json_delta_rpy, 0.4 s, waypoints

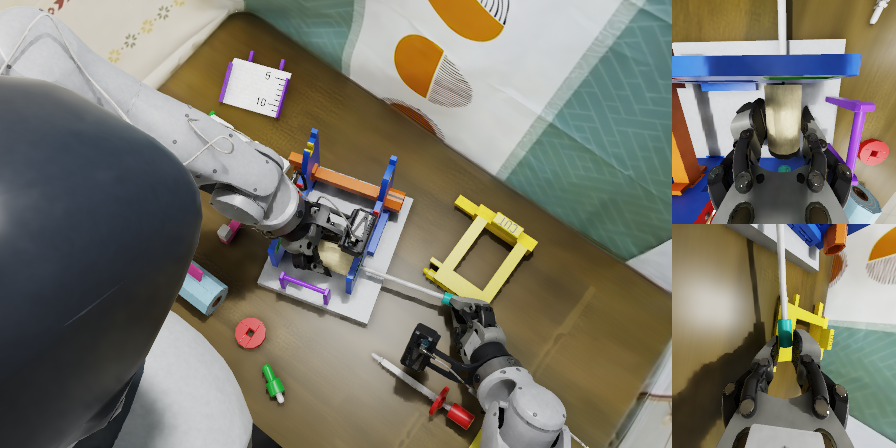R 421 -241 50, 55 62 -56, 65 11 75, 18. L 374 -19 41, 12 -49 -86, -97 -22 0, 45. Camera 113 -203 1105, 28 19 -94, 55 -83 0

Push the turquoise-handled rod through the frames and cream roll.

{"right": {"position": {"x": -2.3, "y": 9.3, "z": -0.1}, "rotation": {"roll": 0.0, "pitch": 0.4, "yaw": 0.0}, "grip": 0.00}, "left": {"position": {"x": 0.1, "y": 0.1, "z": -0.1}, "grip": 0.00}}
